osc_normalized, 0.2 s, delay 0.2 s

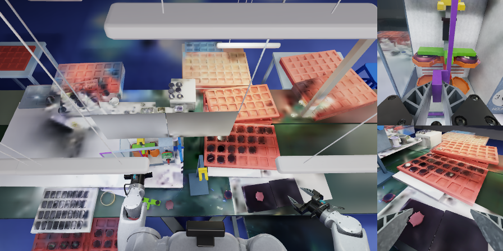R 256 -496 214, 71 41 -57, 51 -86 1, 82. L 403 310 205, 93 10 -34, 11 -99 1, 12. Camera 30 56 1284, 49 0 -87, 1 -100 1

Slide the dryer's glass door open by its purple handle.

[0.000, 0.000, 0.000, 0.000, 0.000, 0.000, -0.99, -0.017, 0.132, 0.000, 0.000, 0.000, 0.000, 1.00]
